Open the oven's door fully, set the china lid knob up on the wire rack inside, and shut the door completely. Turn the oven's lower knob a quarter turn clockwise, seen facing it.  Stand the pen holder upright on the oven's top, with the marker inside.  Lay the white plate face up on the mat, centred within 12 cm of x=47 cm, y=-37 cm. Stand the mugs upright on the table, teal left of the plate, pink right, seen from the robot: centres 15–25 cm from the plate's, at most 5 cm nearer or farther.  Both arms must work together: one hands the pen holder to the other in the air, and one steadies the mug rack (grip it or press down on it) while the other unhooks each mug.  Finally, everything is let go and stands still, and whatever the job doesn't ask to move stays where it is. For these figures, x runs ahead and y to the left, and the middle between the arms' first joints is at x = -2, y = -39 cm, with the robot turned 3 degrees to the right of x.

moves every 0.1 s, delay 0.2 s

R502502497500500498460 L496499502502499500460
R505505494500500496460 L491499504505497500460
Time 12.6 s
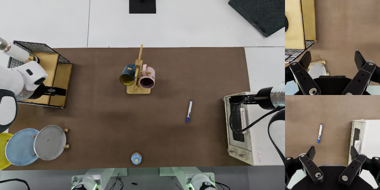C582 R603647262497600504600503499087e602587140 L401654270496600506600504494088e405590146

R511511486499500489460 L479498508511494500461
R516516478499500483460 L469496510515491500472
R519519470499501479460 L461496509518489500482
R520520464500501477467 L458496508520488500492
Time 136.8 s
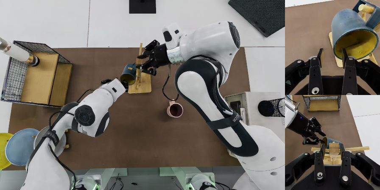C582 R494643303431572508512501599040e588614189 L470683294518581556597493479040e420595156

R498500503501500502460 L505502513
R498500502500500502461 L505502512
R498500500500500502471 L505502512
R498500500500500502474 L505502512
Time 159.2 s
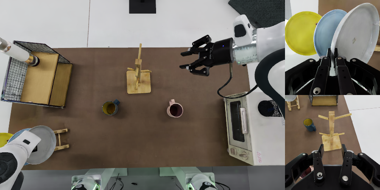C582 R536628299430571509512499599047e604601176 L361664207442581494580558513008e395594092

L497494497
L499496499
L501498500
L502500501
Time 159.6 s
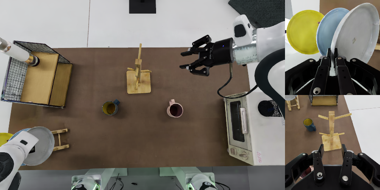C582 R536628299430571509512499599047e604601176 L359662206442581492580558512007e395594092

L502501501
L501502501
hold
hold
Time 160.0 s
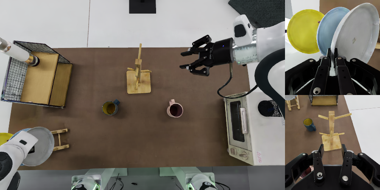C582 R536628299430571509512499599047e604601176 L360662206442581491580558512007e396593093

hold
hold
hold
L508501501501499497493
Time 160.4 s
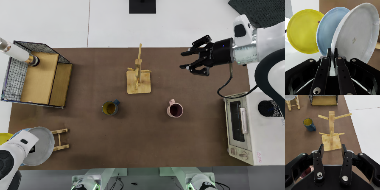C582 R536628299430571509512499599047e604601176 L360662206442581491580559512007e396593093

L516503501501499495493
L530505503502498491493
L540507504503497489493
L545508505503496488493
L548508506503495487493
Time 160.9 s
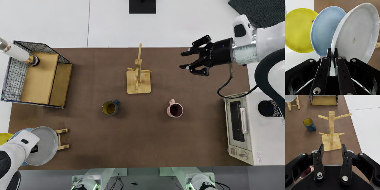C582 R536628299430571509512499599047e604601176 L366664207449586491585551514007e396593094

L549509506503495487493
L549509506503495487493
L537507506503496491493
L537507507503496490493
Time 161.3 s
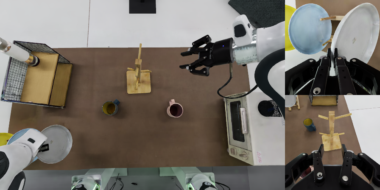C582 R536628299430571509512499599047e604601176 L381666208463592491591538518007e396593094

L540508508504495489493
L546510510505495487493
L536508510505496491493
L537509511505496491493
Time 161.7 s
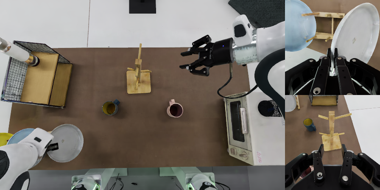C582 R536628299430571509512499599047e604601176 L393668209474596492594527522007e396592096

L540511512506495489493
L546513513506495488493
L536511510505495491493
L537513510505495491493
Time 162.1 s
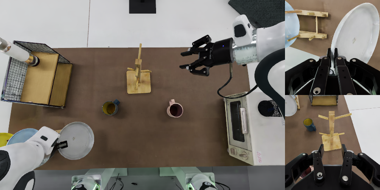C582 R536628299430571509512499599047e604601176 L405670211486599494595515526007e395592097

L540515510506495489493
L545517511506495488493
L535515508505495491493
L535515509505495491493
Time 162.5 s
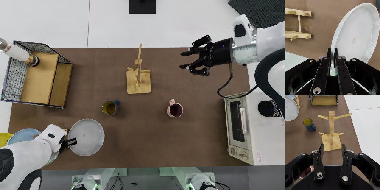C582 R536628299430571509512499599047e604601176 L417672214497600497595504530007e395591099

L538516511506495490493e491500505
L544517512506494488493e491499507
L535515509505495491493
L535516510505495491493
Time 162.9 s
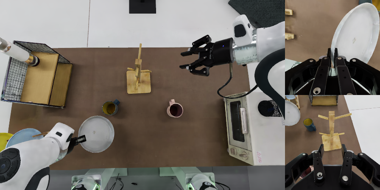C582 R536628299430571509512499599047e604601176 L428675217507600501594493532007e395591101

L536516513505494490493
L542518514506494488493
L533516511505495491493
L533517511505495491493
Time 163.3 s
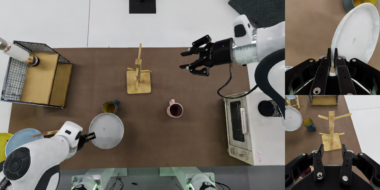C582 R536628299430571509512499599047e604601176 L439678221516598505592483535007e395590104

L535516513505494490493
L541517515505494489493
L532515511504495492493
L532517512504495492493
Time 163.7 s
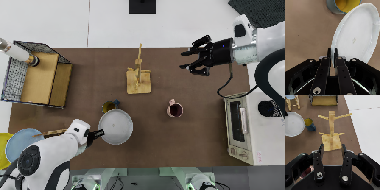C582 R536628299430571509512499599047e604601176 L451681225526596510589472537007e395589108

L534517514505494492493
L539518516505494491493
L530515512504495493493
L531516514504496493493
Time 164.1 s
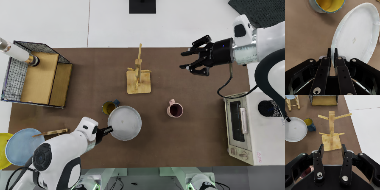C582 R536628299430571509512499599047e604601176 L462685229533593514585464539007e397588114

L532516516505496492493
L537516519506496491493
L528514517505497494493
L527518519505497495493
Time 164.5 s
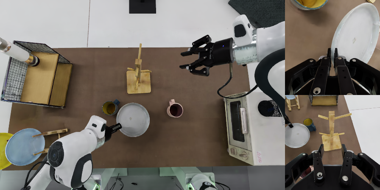C582 R536628299430571509512499599047e604601176 L473689232541590518580456540007e401587121

L528520522505496494493
L526521522505496494493
L521530523505497496493
L515535523504498498493
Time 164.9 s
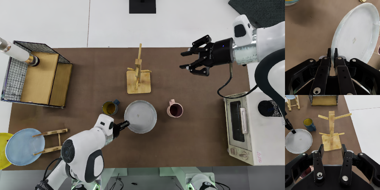C582 R536628299430571509512499599047e604601176 L482694236547586522576449541007e406587129

L508532522504498499493
L502530520504498501493
L498526518504498501493
L495522516503498502493
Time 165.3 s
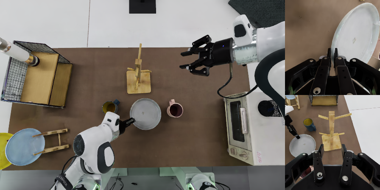C582 R536628299430571509512499599047e604601176 L487704240549584523574446541007e413588137

L494519514503498502493
L493515512503498502493
L493512511503498502493
L492511510503498502493
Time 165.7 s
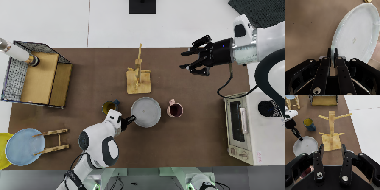C582 R536628299430571509512499599047e604601176 L488710242550584523573445540007e418590142

L492510509503498502493
L491510509503498502493
L491510509503497502493
L491507509503497502493
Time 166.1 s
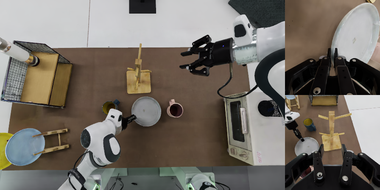C582 R536628299430571509512499599047e604601176 L488713243550584522573445540007e420591145

L491504508503498503493
L491502507503498503493
L490501506503498503493
L490500506503498503493
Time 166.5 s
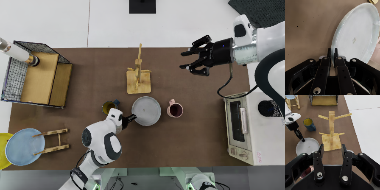C582 R536628299430571509512499599047e604601176 L489715244550583523573445541007e422591146

L490501505503498503493
L491501503503498502493
L494501501
L496501498
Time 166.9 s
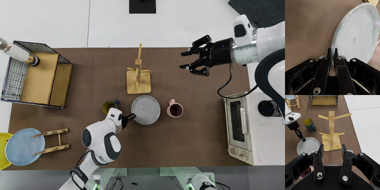C582 R536628299430571509512499599047e604601176 L487714245549584525573445540007e422592146

L497501497
L498501497
L499500497
L500499498
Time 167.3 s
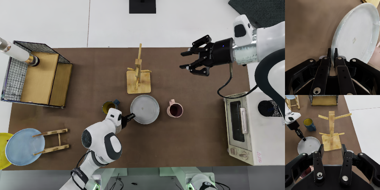C582 R536628299430571509512499599047e604601176 L486715245548584526574446540007e422592146

L500498499
L500497499
L500497499
L500497499
